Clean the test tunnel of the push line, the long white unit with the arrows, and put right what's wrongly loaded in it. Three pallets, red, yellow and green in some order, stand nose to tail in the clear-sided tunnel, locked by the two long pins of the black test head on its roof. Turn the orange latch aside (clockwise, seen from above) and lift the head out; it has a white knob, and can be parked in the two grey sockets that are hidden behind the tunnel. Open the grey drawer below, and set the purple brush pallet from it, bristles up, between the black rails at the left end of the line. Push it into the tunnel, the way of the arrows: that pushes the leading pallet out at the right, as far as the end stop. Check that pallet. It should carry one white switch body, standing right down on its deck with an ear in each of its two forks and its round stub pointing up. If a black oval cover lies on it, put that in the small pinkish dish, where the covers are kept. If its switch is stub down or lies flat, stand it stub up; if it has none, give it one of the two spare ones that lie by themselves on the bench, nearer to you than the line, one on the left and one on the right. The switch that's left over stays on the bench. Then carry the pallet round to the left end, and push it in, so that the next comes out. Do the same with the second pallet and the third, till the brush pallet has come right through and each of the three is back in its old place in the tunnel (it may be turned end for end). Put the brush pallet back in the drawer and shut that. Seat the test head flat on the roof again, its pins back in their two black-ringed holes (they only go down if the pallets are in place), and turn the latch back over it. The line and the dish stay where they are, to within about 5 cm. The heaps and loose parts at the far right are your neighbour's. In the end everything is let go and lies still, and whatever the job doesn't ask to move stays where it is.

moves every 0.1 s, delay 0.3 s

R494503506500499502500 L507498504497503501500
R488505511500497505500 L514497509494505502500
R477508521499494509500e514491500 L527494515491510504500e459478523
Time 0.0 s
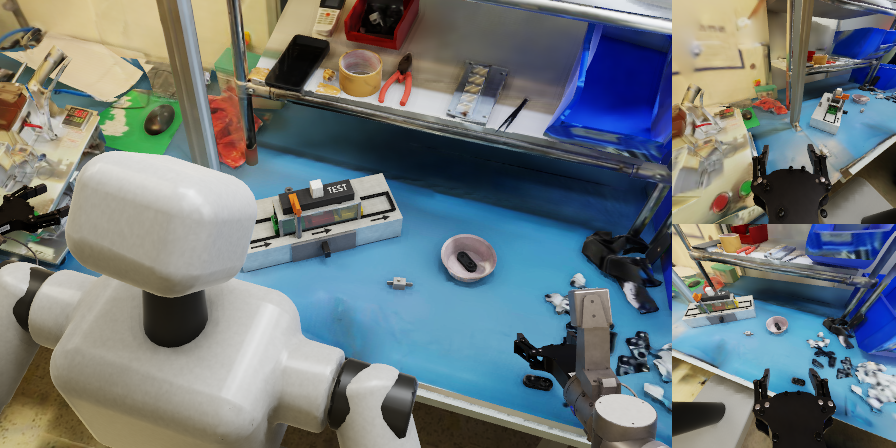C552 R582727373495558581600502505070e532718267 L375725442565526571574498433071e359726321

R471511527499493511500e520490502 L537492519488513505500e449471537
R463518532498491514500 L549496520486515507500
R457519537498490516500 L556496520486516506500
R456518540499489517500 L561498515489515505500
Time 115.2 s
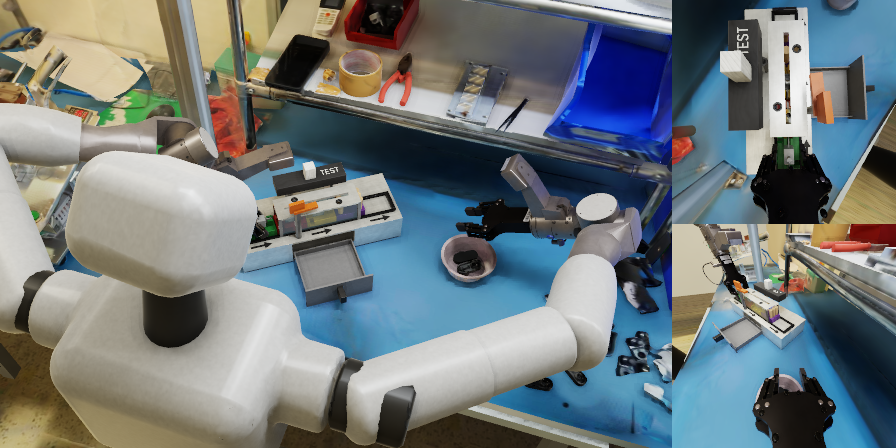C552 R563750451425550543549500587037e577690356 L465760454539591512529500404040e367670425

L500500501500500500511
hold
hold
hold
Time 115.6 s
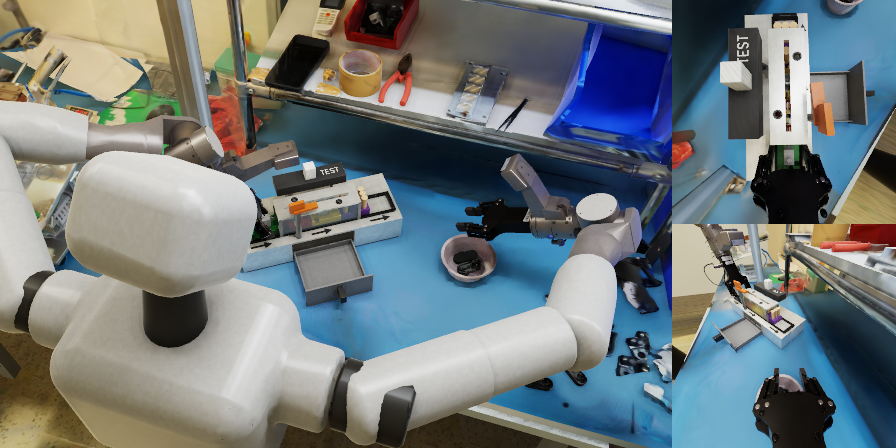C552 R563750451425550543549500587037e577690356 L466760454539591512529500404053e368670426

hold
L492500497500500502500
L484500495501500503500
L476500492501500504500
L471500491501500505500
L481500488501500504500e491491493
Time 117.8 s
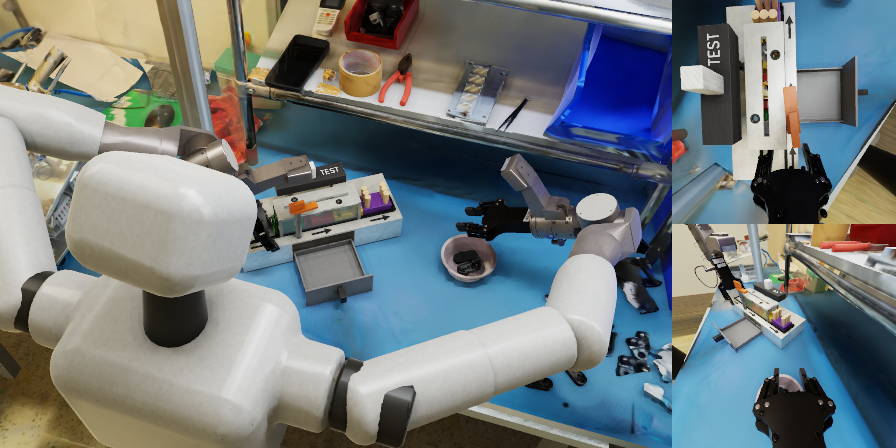C552 R563750451425550543549500587037e577690355 L469761447533594513529503404053e375665427

R491499501501496493500 L495485496
R483496502502494487506 L490473496
R479496502502493482506 L488465496
R470491504502489479507 L493457505
R467491506503487476500 L498454513e497473488
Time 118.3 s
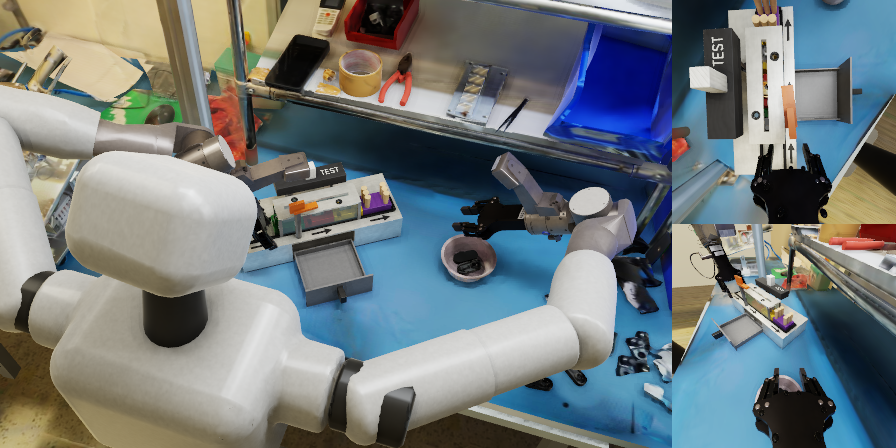C552 R560751451430559540545494589039e577686355 L467756446532594513529503404053e373662425

R463490511503486476505 L503456526501500501500e507472491
R462490513501485476500 L504461534
R461490518500483476506 L506473537501499502495
R460491522499482477500 L508483536500499502495e525482501
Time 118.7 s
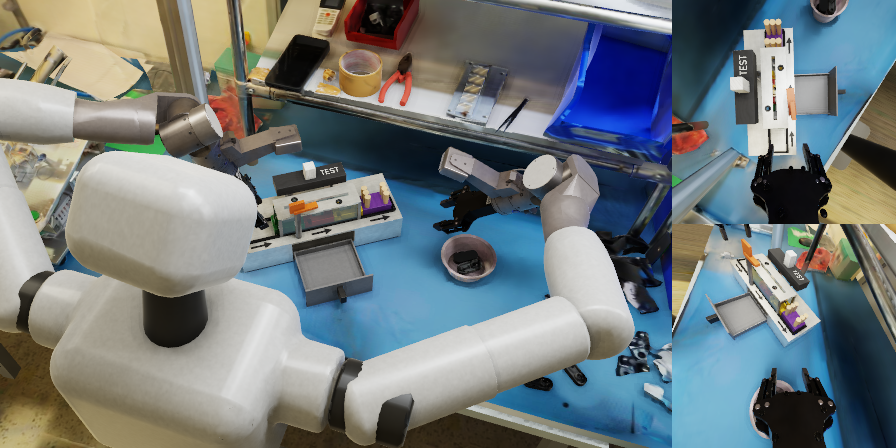C552 R548750453448579532526479594047e576676356 L465739450532594511528502404053e371655422

R461495524496482478505e464486548 L506492526500499502495e524480499
R464497525495483478500e455490552 L502494521
R467501524493486483500 L500498510
R473505519491488487500 L500499503
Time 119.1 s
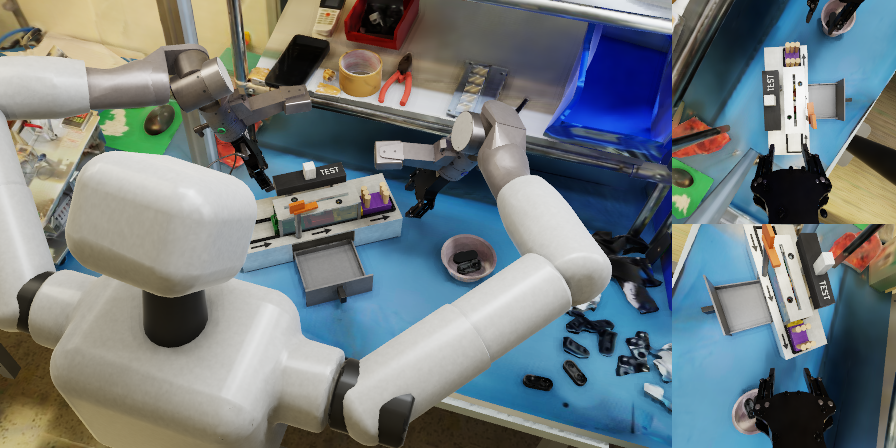C552 R534747461472594519494479597053e566668370 L468731463530595512528503404049e377649422

R483511515493492490500 Le507488495
R487515511495495493500 Le508486494
R493524505497498497500 L497500502
R496531502e489510507 L498501501
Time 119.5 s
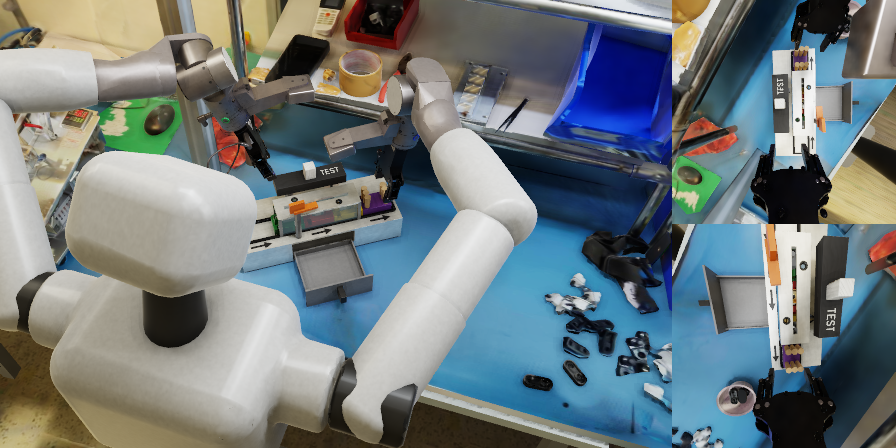C552 R522749469490599505473493596054e548669387 L469730465530595512528503404048e381645421

R500528499e493507504
R501520499
R500510500
R500504500
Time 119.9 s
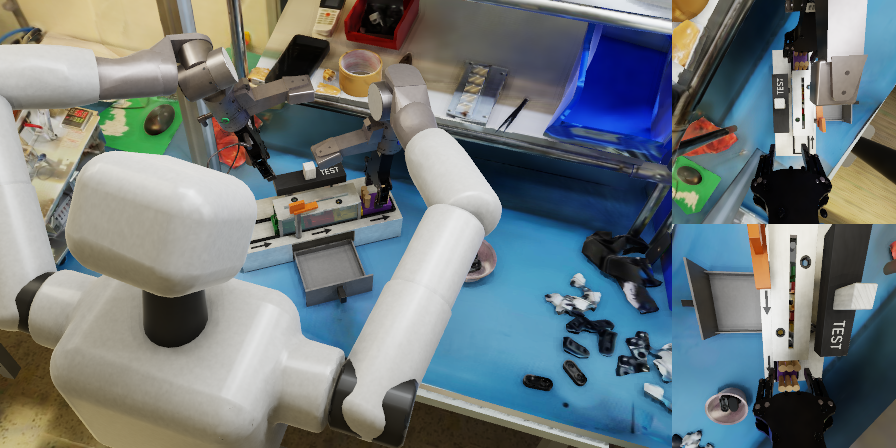C552 R520758470491600503471495596054e542672391 L469730466529595513529504404048e382643420

hold
hold
hold
hold
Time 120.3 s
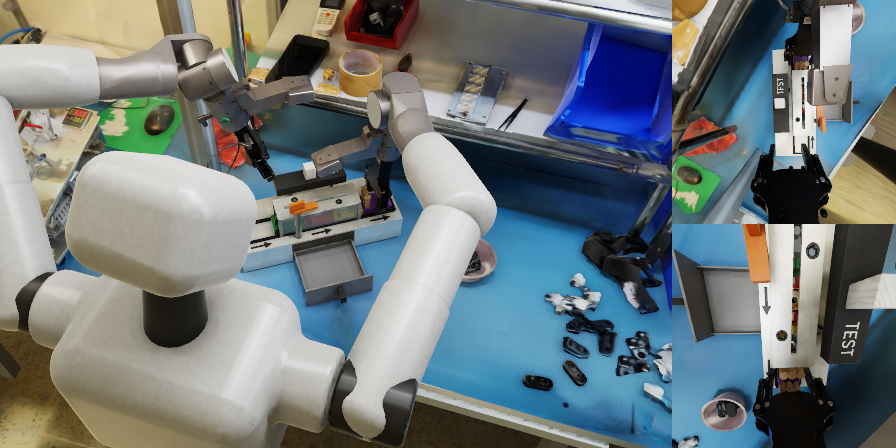C552 R520760470492600503472495596054e541673392 L468730466529595513529504404048e382643420

R500502499
R500503499
R500502499500499500475
R500501499500499500475
R501501500500500500485
R501501500500500500490
R500501500500500500490
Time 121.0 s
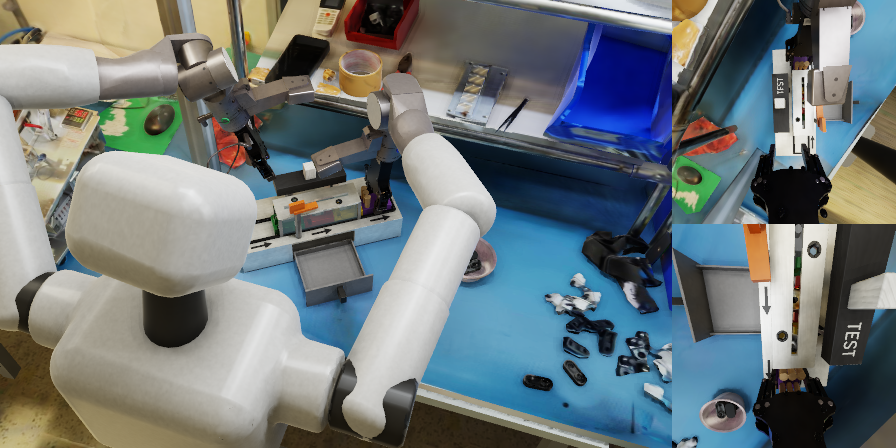C552 R520761470491600503471495596040e541673392 L468730466529595513529504404048e382643420

R500501500500500500490
R501491500
R501482500
R503480494
R504484488
R508491473499500499490e522475482 Le503496498
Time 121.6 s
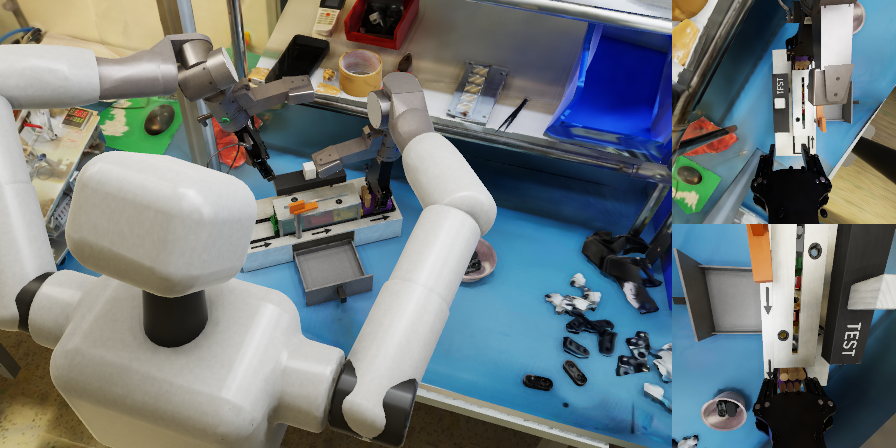C552 R521758470492600502471496596040e542671391 L468730466529595513529504404048e382643420

R511495462e528474476 Le503495498
R510498454
R505498453499500500490
R489500460498499500490
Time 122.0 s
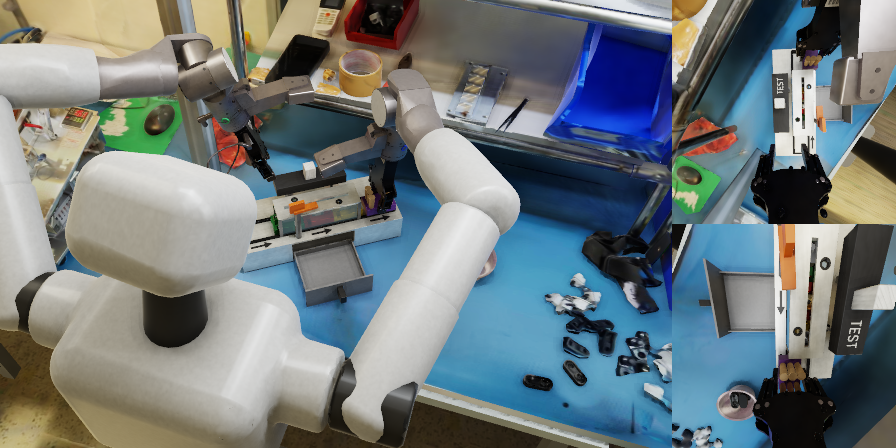C552 R523755460492600501471496596040e549664385 L468730466529595513528504404048e382642419

R476502469
R459505476
R449506481
R452507486 L508500504
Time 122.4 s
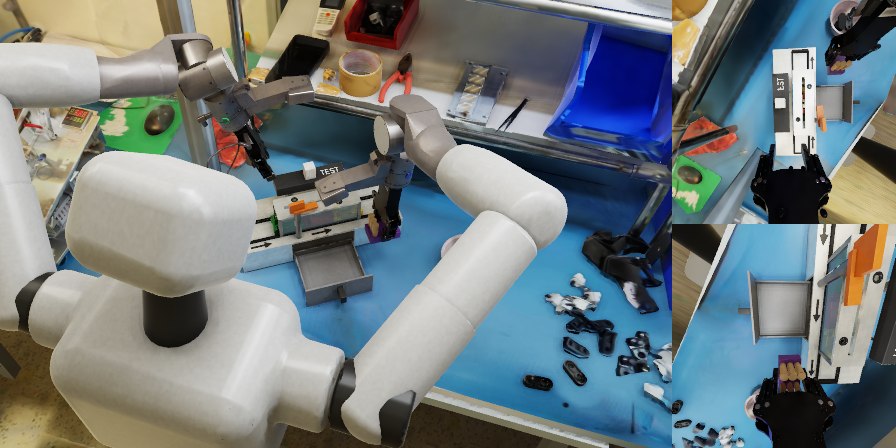C552 R520755444493600500471498596040e556658378 L468730466529595513529504404048e383642419

R460509489e490508512 L517500508499500500500
R476520493e494516511 L529501514498500500500
R486529495 L537501518497500500500
R496533496 L535506518
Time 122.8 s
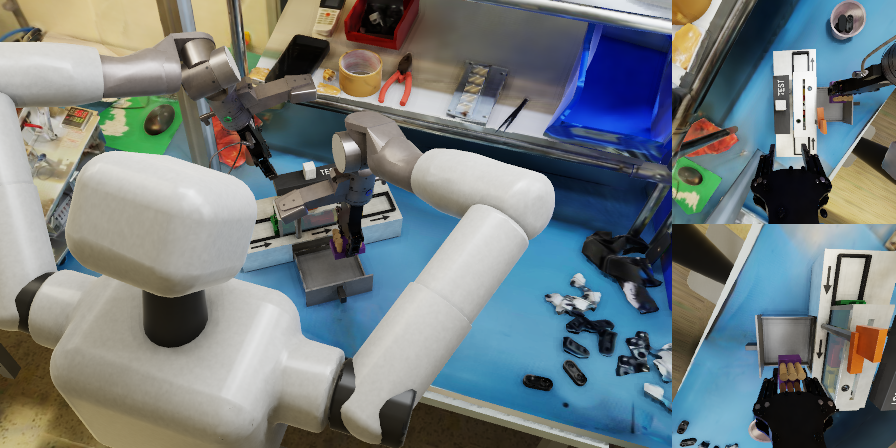C552 R502759438493600500471498596040e553660381 L473730468529595511528503404048e389643421

R499532498 L530510516
R500524499 L519514510
R500517499 L511515505
R500508500500500500514e501510501 L503510502
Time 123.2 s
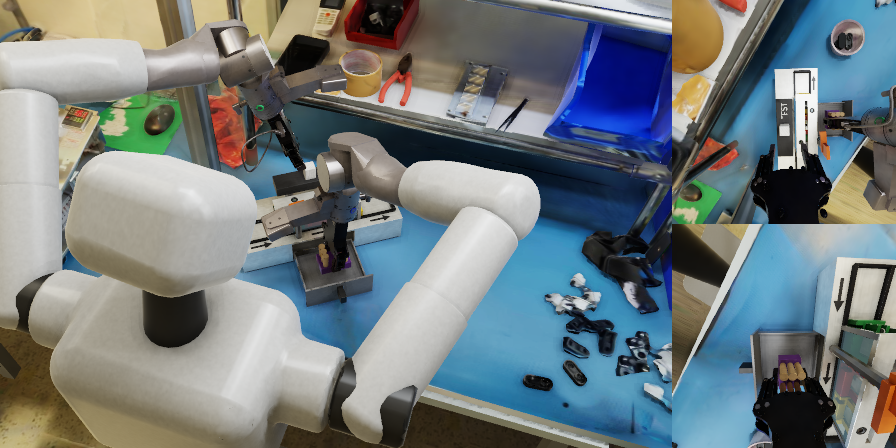C552 R499771437493600500471498596040e552665384 L486732474529595509528501404048e400646424

R500503500500500499510e502507500 L500504501
R499500500500501500507
hold
hold
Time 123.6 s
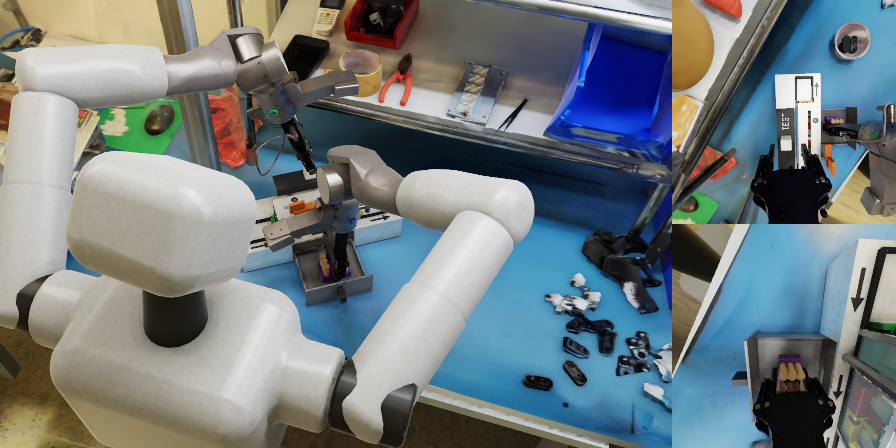C552 R499774437493600500470498596050e552668385 L488735475529595509528500404048e404648426

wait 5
R502492501
R504484501
R506472503
R507465503
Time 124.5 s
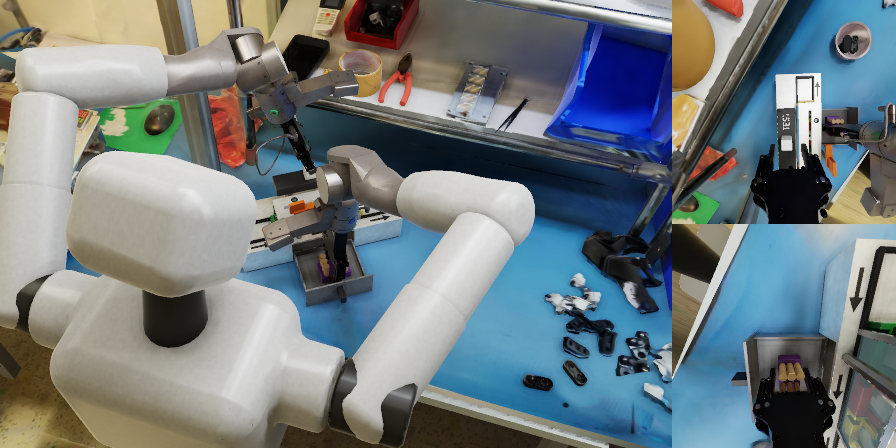C552 R500774437493600499471499596050e552668384 L488736475529595509528501404048e404648426

R507469501500499501500
R505477497500499503500
R505487483498500506491
R505492472497500510491
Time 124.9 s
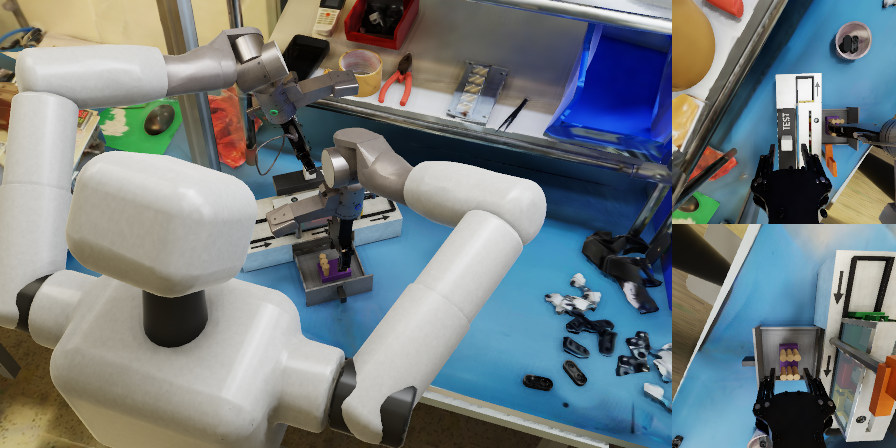C552 R503761437492600499471499596050e556663380 L488736475529595509528501404048e404648426

R505496461495500512484
R506497457495501514489
R504506459496500510475
R503515463498500505480
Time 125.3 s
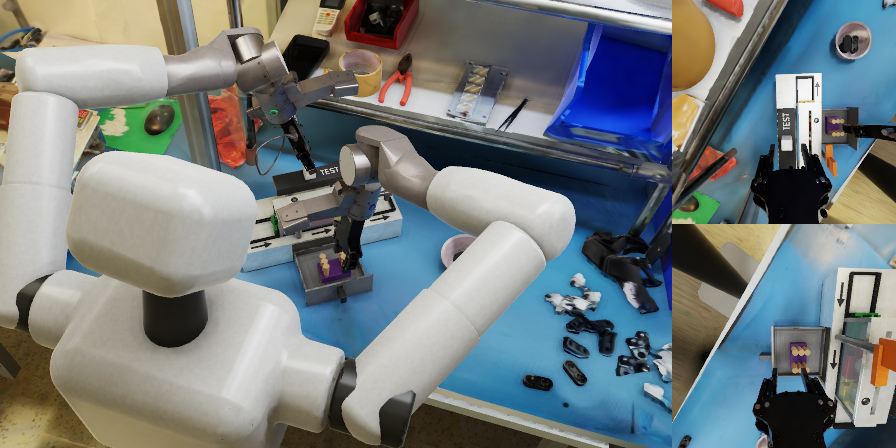C552 R504758425477597494471500596035e565663371 L488736475529595509528501404048e404648426

R501522473499500502483e513516486
R501525482499500500493e508518493
R500521492
R500517497
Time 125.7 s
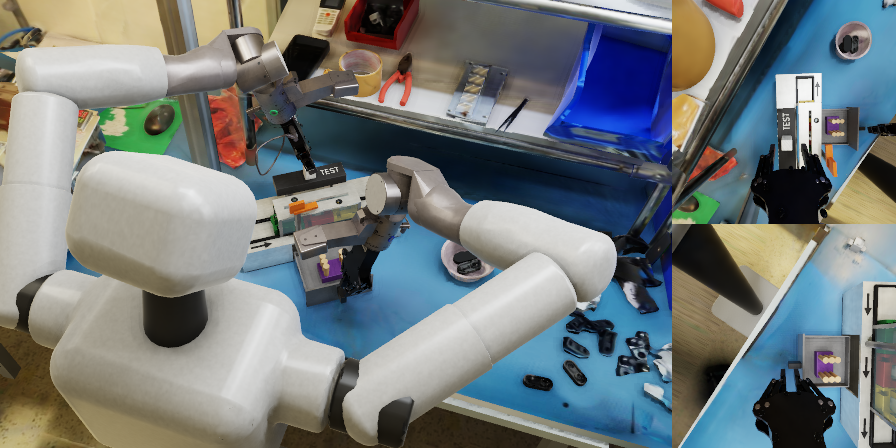C552 R506763413471595492471500596010e572667363 L488736475529595509528501404048e404648426

R501510500
R501504500
hold
hold
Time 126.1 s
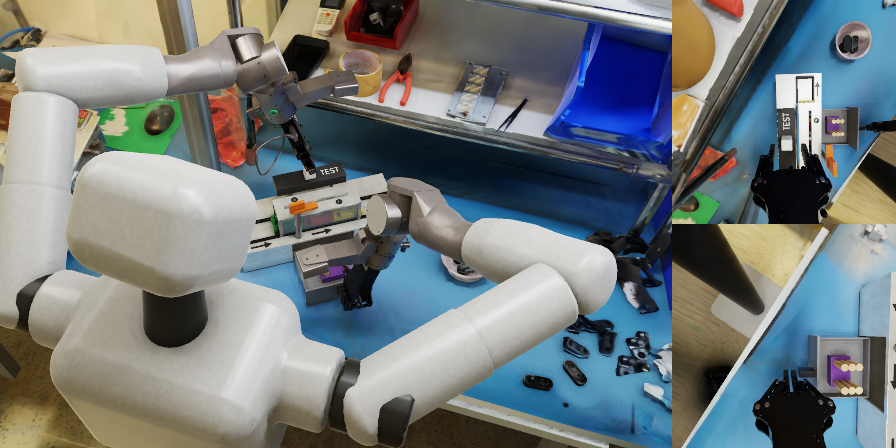C552 R506770411471595491471500596005e573671362 L488736475529595509528501404048e404648426

R498500509
R495500518
R492500526
R490500531
R490500533 L500508500499500499500
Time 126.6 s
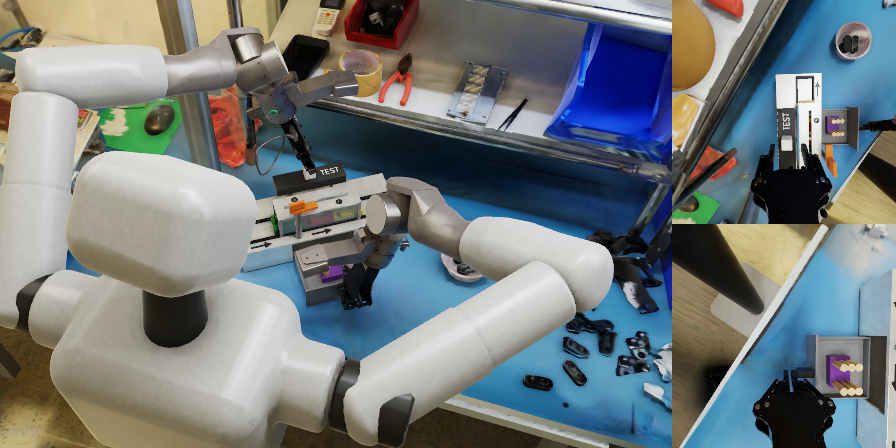C552 R505770414471595491471500596005e571672366 L488736475529595509528501404048e404648426

R490500532e484510521 L500517501
R490500532e484510520 L499521500499500500493
R490500532 L499520499499500501493
R492500525 L500512499
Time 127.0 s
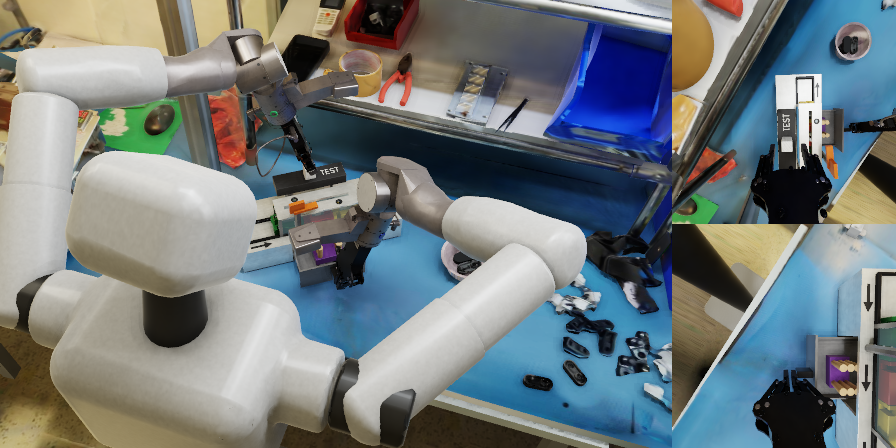C552 R501770427471595491471501596005e565673374 L488738475530595509528500404048e404650426

R493500519 L500505499
R495500513
R496500511
R497499506
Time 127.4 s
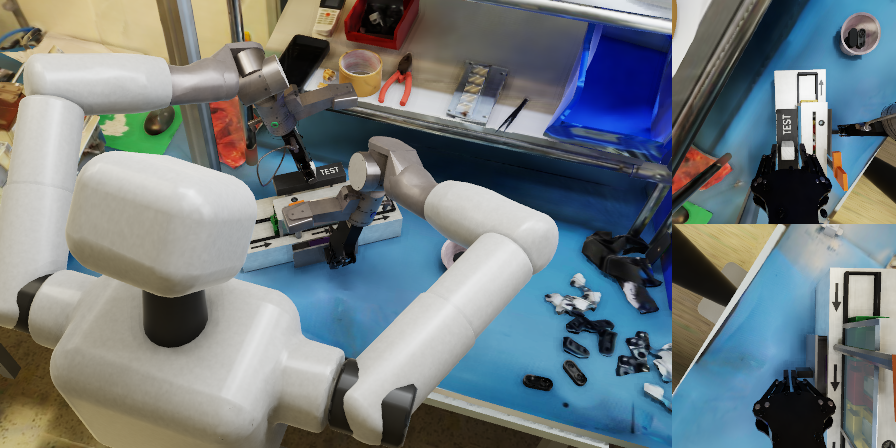C552 R498770437471595491471500596004e559676380 L488743475530595508528499404041e405652428

R498499503
R499499503
R499499502
R499499502501500501505
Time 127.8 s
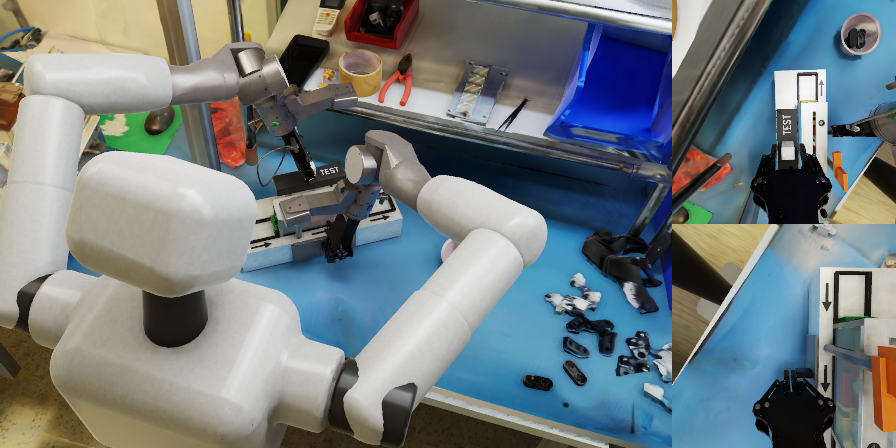C552 R497770439471595490471501596003e557677382 L488743475530595508529499404041e405652428

R499499502501500501505
R499499502501500501505
R499499502
R499499502
R498499503
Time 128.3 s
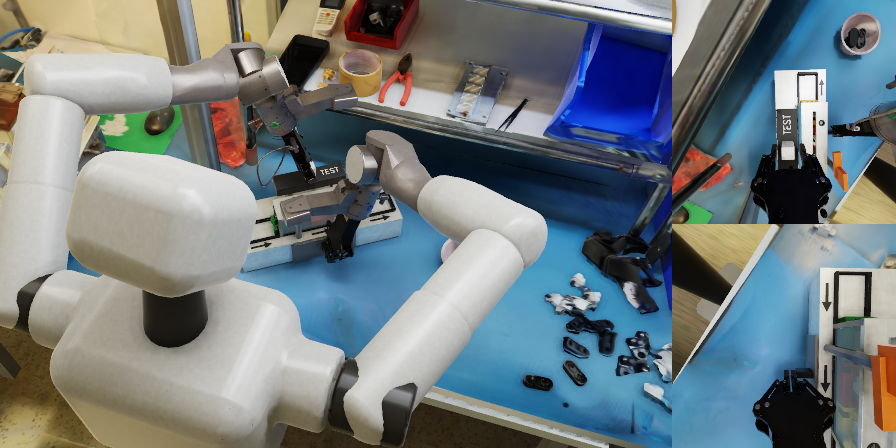C552 R497770439471595490471501596003e557677382 L488743475530595508528499404041e405652428

R498499503
R499499502 L500500500500500500469
R499499503 L500500500500500500469
R499499503 L500500500500500500480
R499499503 L500500500500500500489
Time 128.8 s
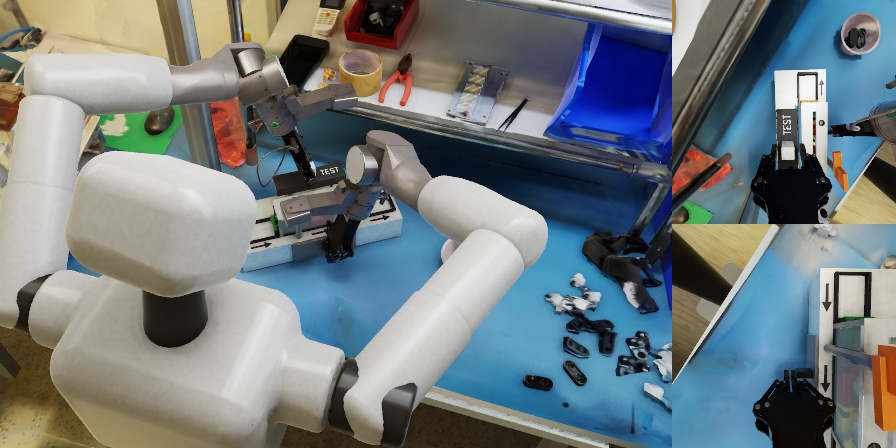C552 R497770439471595490471501596003e557677382 L488743475530595508528499404030e405652428

R499499503 L500500500500500500489
R499499503 L500500500500500500489
R504494497 L500490500
R509489492 L500480500
R517485490500504503506 L501468501
R521484491500507506505 L501461501
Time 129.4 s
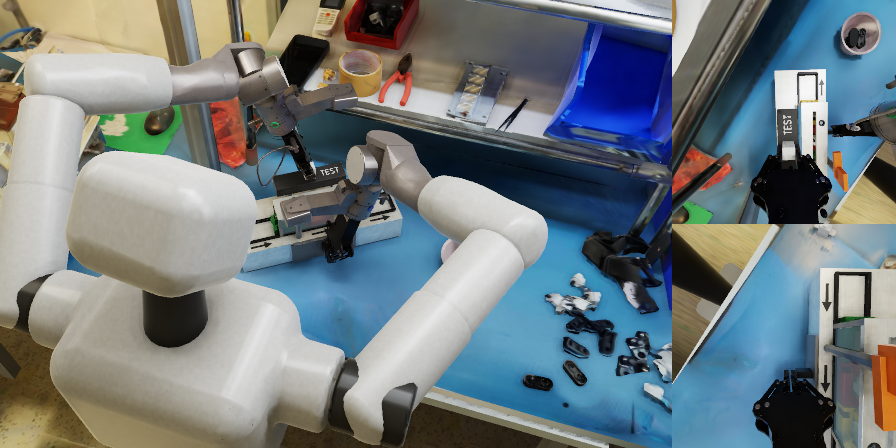C552 R498770439470595491471500596004e559676381 L487743475529595508528499404022e405651427

R528483495501512511511 L502463501
R530482498501516514509 L502468500
R538481499501520517517 L505482488
R541479498501521520513 L508491479
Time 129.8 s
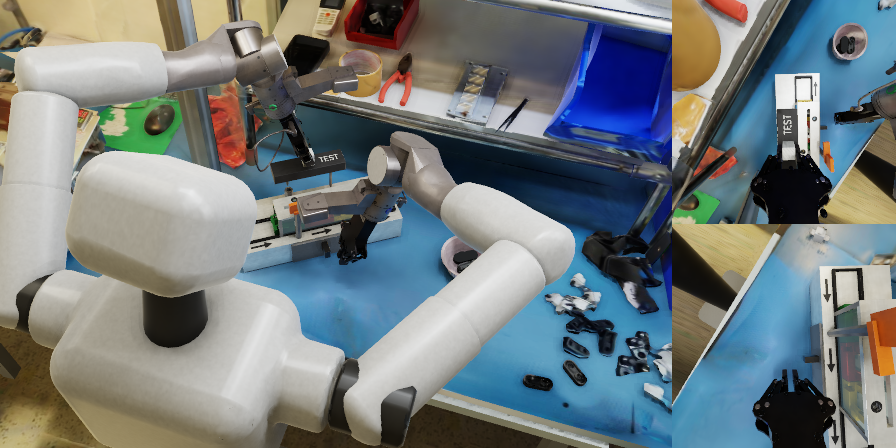C552 R507763436458591496484497599014e568676369 L487729475529595508528499404022e404646424

R545480497501522520519 L509498470
R546480498501522520512 L509498469e500484489
R539483498501519517514 L506503479e503487490
R534486498500516513509 L501507492
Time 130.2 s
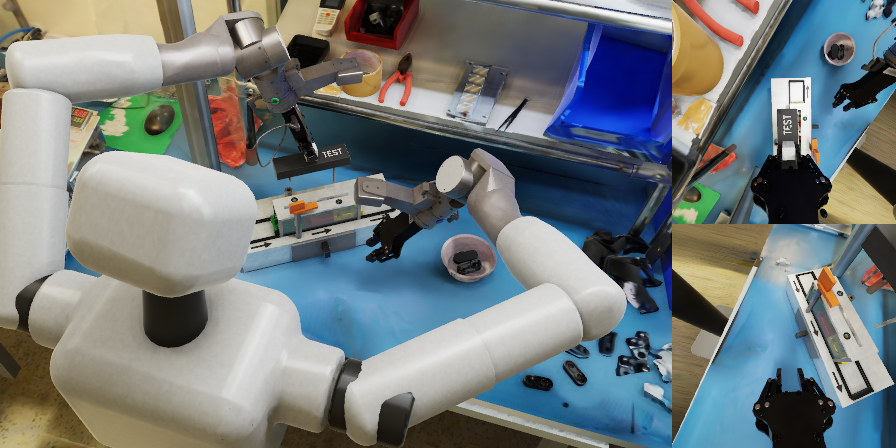C552 R521755435438578510510495599033e577679354 L490726468529595508529499404022e404643422

R522490499500511509508 L499507499
R516494500501508506500 L500504499
R507497500501504504500 L500503500
R503499500 L500504500
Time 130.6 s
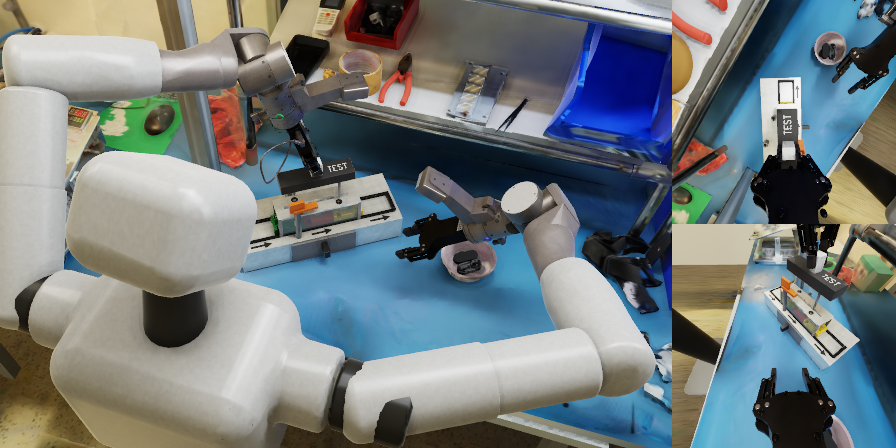C552 R534749435428564526534499594048e582682341 L492728462529595508528500404022e404640420

L500505500
L500506499
L500508499
L500510500
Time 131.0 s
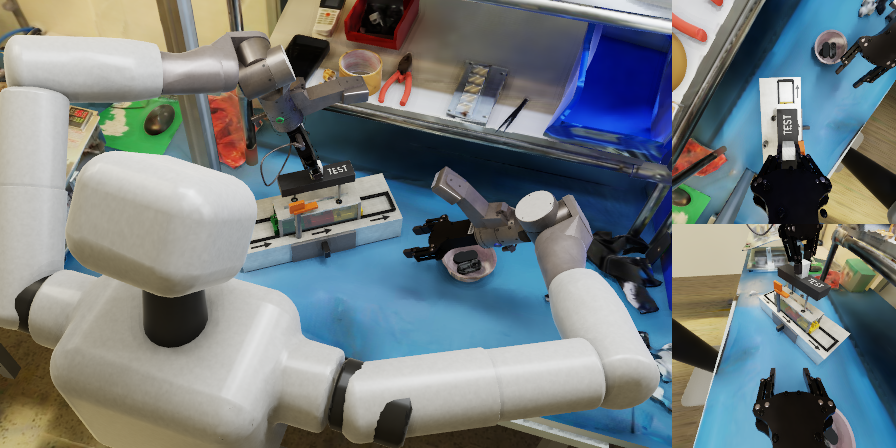C552 R536748435427561529537500593050e582682339 L492729462529595508528500404022e404641421

L500513500
L500514500
L500514500
L500512500
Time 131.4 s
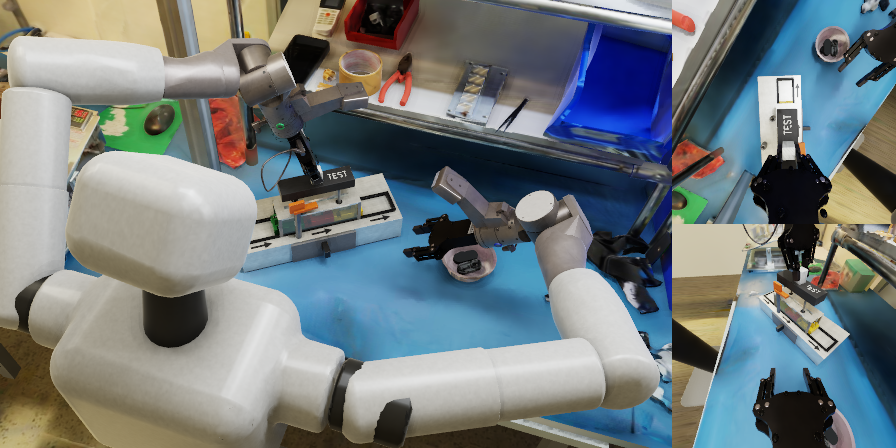C552 R536748435427561529537500593050e582682339 L492733462529595508528500404022e405642422

L500510500
L500508500
L500506500
L500505500
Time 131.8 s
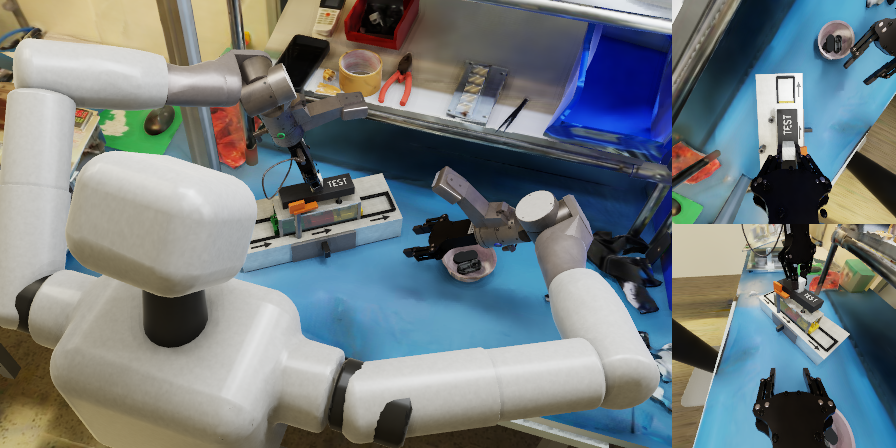C552 R536748435427561529537500593050e582682339 L492738462530595508528500404022e405644423

L500505500e497507505
L500505500e496508505
L500503500
L501500500
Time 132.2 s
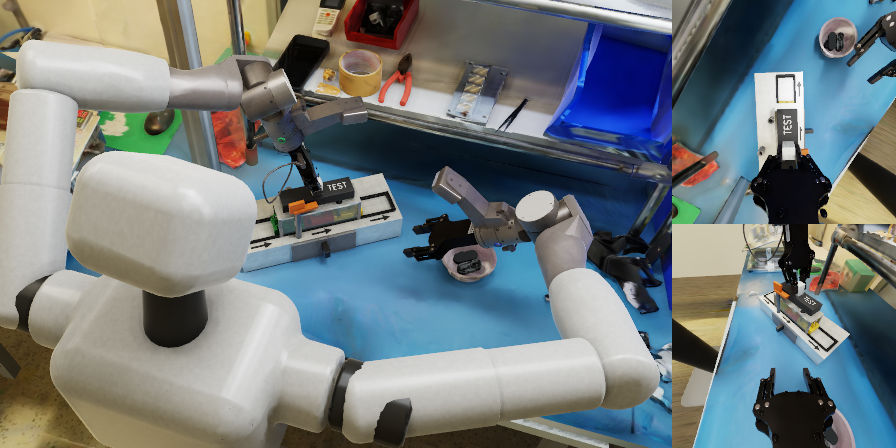C552 R536748435427561529537500593050e582682339 L492741462529595508528500404022e405645424

hold
hold
L500499501500500500517
L500499501500500500517
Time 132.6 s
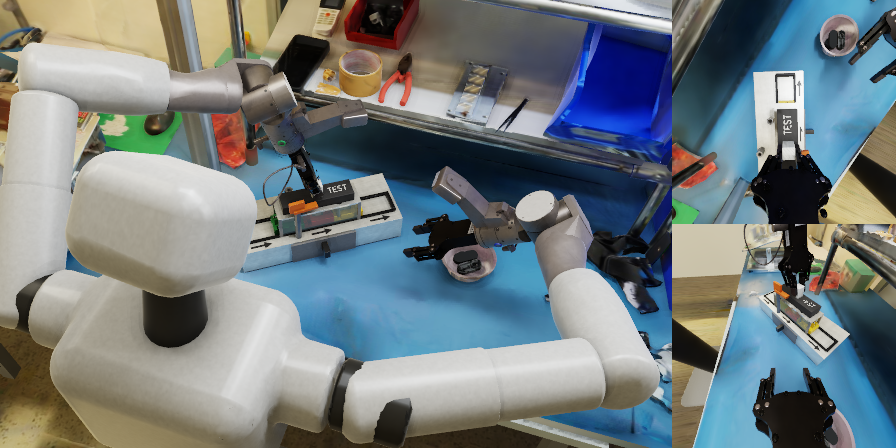C552 R536748435427561529537500593050e582682339 L492742462529595508528499404022e405647425

L500499500500500499513
hold
hold
hold
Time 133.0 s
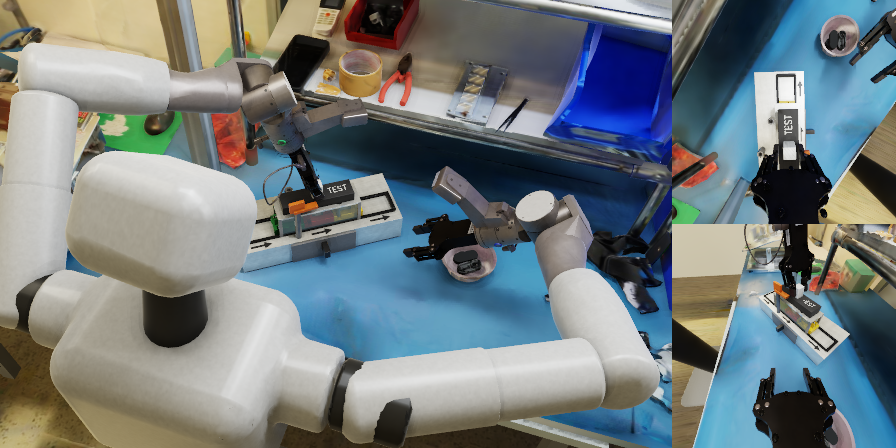C552 R536748435427561529537500593050e582682339 L492741462530595508528500404037e405647425

hold
L500491500500500500505
L499483500500500500505
L496480496500499500506
L492483493
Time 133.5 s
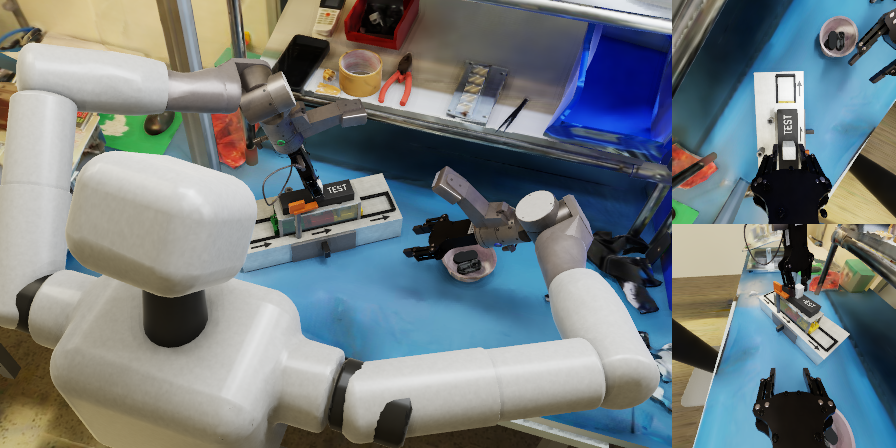C552 R536748435427561529537500593050e582682339 L491741462530595508528499404039e404646424

L485490481500496500500
L479496473500493500500
L477499470501494501500
L477500471501494501500
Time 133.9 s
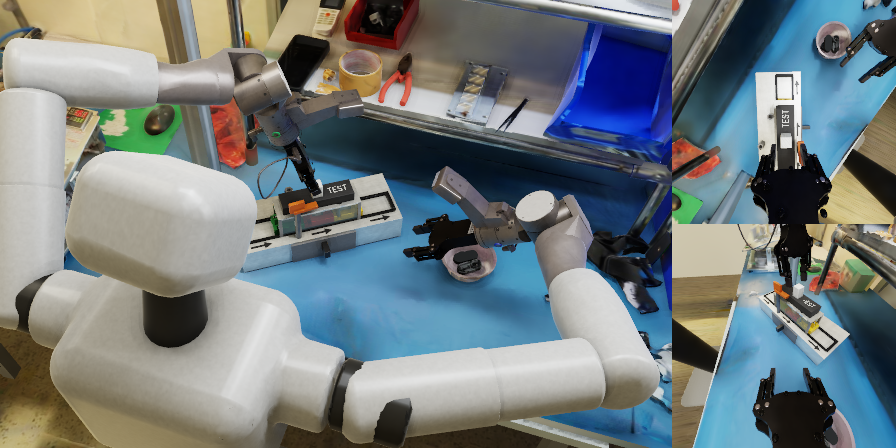C552 R536748435427561529537500593050e582682339 L488734458530595509532499405044e400642422

L483506479500496500500
L488512488500498500500e488507503
L494516494e493514509
L499517495
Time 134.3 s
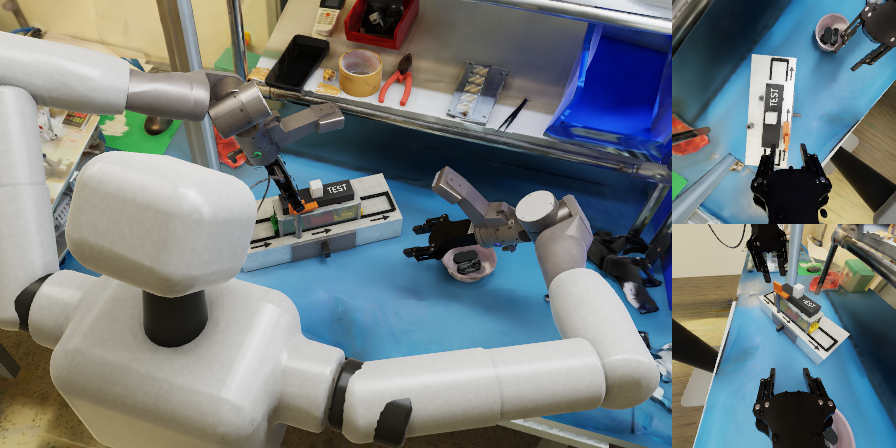C552 R536748435427561529537500593050e582682339 L480735447529595513540500409044e392638419

L500510498
L499504499
hold
hold
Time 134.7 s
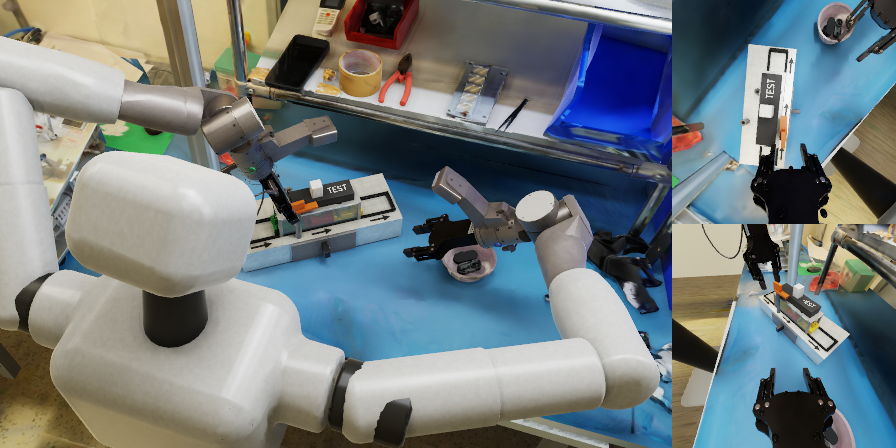C552 R536748435427561529537500593050e582682339 L479740446529595513541500409044e391640420

L501501496
L502501491
L504501488
L506500489e502504503
L509500491e504506505
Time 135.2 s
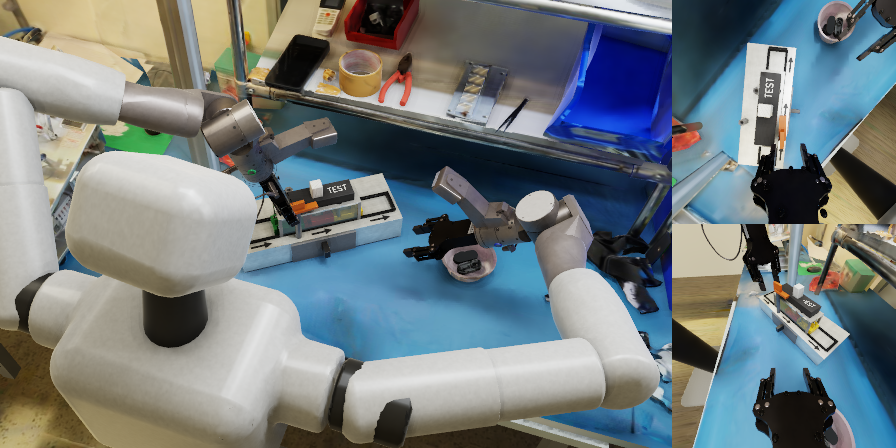C552 R536748435427561529537500593050e582682339 L479740444529595513541500409044e391641420

L511500491
L508500495
L505499498
L503499499
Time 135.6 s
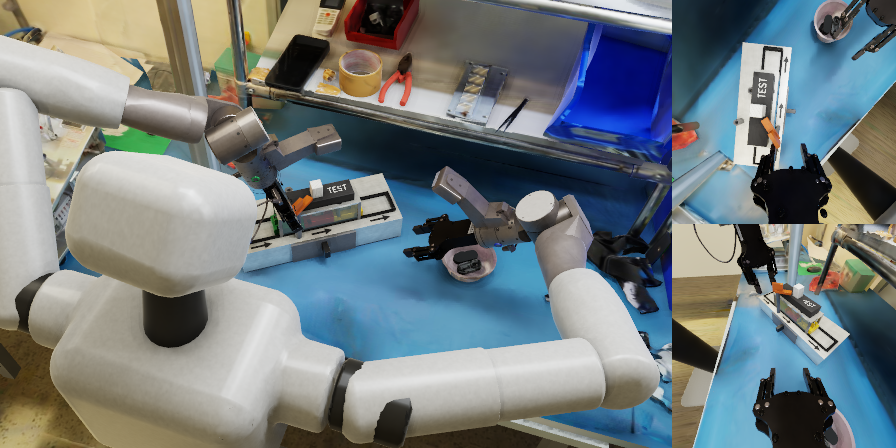C552 R536748435427561529537500593050e582682339 L482740441528595513541500409045e392641421

L502499500
L502499500
L502499500
hold
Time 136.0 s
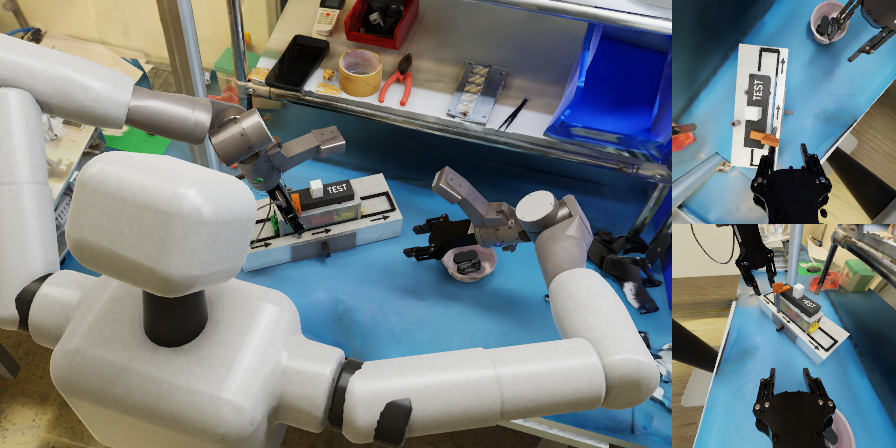C552 R536748435427561529537500593050e582682339 L482740441528595513541500409045e393641421

hold
hold
hold
hold
hold
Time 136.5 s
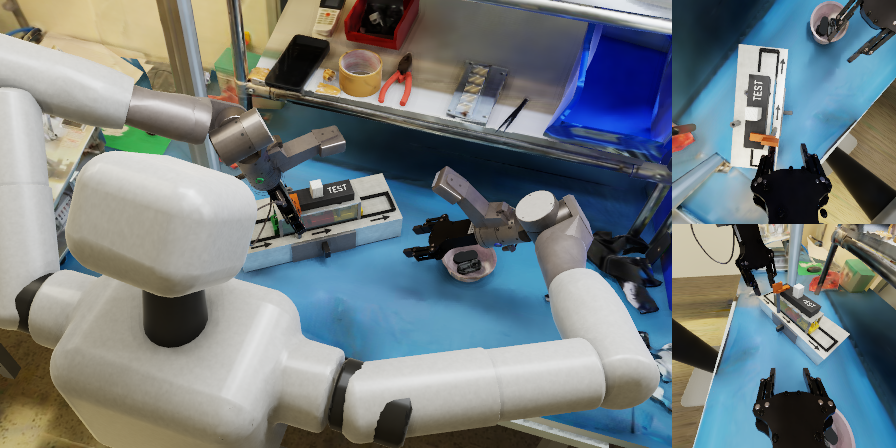C552 R536748435427561529537500593050e582682339 L483740441529595513541500409045e393641421

L493492498
L486485497
L478475501500500500507
L473469506500500501507
L479473508501499500508
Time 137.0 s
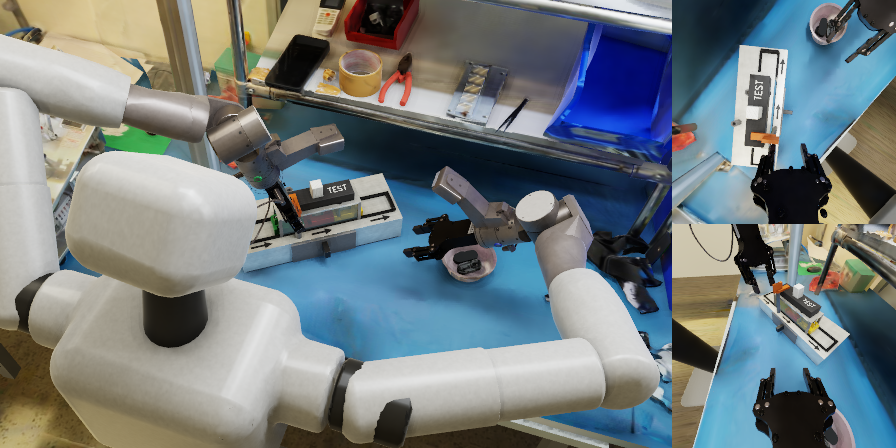C552 R536748435427561529537500593050e582682339 L480737441529595513541500409045e390640419

L485481505500499500505
L491492500
L497497501e499494495
Le501495496
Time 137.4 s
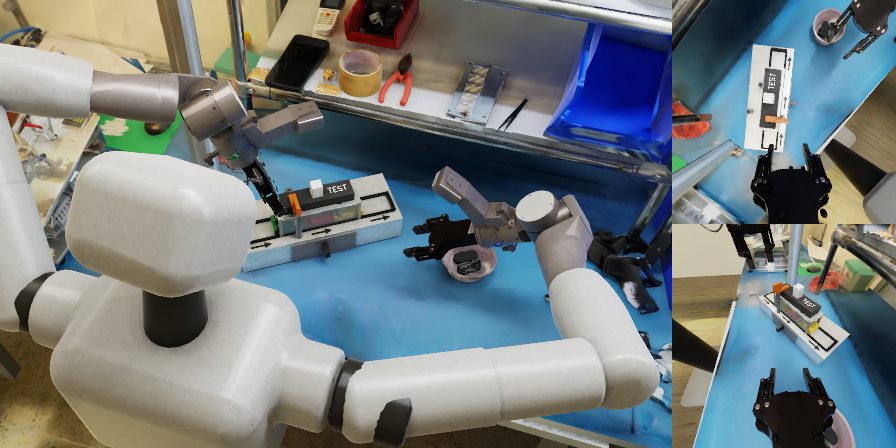C552 R536748435427561529537500593050e582682339 L472727443528595512541500409055e382637415

L498501501
L498502501
L498502500
L498501500
